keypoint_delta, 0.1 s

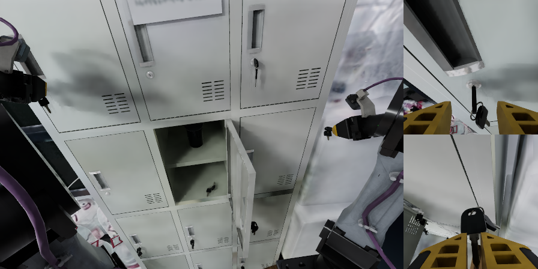R 399 351 485, -39 57 72, 92 20 34, 7. L -440 107 441, -18 34 92, 94 33 6, 34. Camera 727, -6 56 83, 100 10 0

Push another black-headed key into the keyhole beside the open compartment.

R478455493491486503476478505 L519496457515509496507507502
